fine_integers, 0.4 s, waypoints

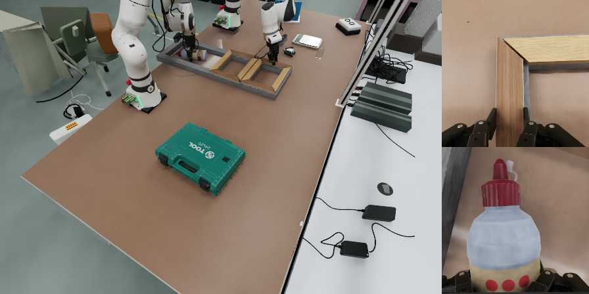R -45 -4 13, 0 1 -100, -36 93 1, 69. L 511 161 62, 31 0 -95, 1 -100 0, 37. Camera 876 -1126 869, -31 51 -80, 86 51 -1
-4526,-375,1335,5818,-30867,-103,6919,51074,16099,6209,31009,131,4875,3710

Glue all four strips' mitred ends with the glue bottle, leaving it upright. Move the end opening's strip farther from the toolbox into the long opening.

-4319,-1858,8834,5532,-31629,48,2977,44175,14889,12370,31052,100,4889,11
